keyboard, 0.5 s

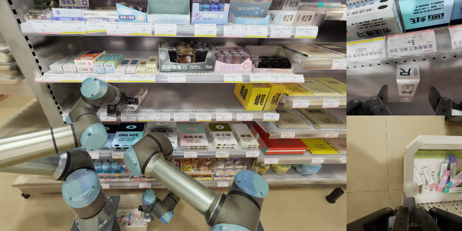R -156 1165 537, -13 97 20, -99 -13 -2, 4. L -224 436 744, 15 62 77, -98 0 19, 66. Camera 1316, 1 57 82, 100 -1 0

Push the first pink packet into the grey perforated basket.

R> f2 z15
